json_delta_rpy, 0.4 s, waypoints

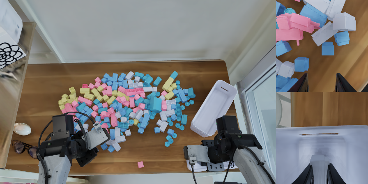R 132 -184 37, -3 35 -94, 100 -3 -4, 18. L 200 200 71, 18 -27 -94, -85 -53 -2, 33. Camera 58 39 865, 40 -2 -92, -7 -100 -1

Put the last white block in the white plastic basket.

{"right": {"position": {"x": 2.7, "y": -3.3, "z": -0.8}, "rotation": {"roll": -0.3, "pitch": -1.5, "yaw": 0.5}, "grip": 0.31}, "left": {"position": {"x": -2.0, "y": -6.0, "z": -6.1}, "rotation": {"roll": -1.1, "pitch": 0.9, "yaw": 0.0}}}
